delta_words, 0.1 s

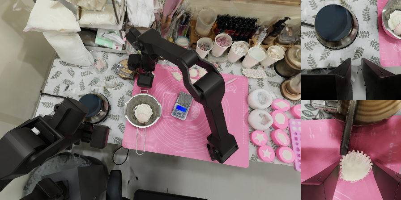R -10 727 368, -1 100 0, 21 0 98, 42. L -209 564 99, 7 93 36, 98 0 -20, 14. Camera 742, -1 95 32, 100 1 0

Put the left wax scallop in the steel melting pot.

R right 6 up 35 near 4 tipaway 0 close 5 L right 0 tipaway 0 close 1
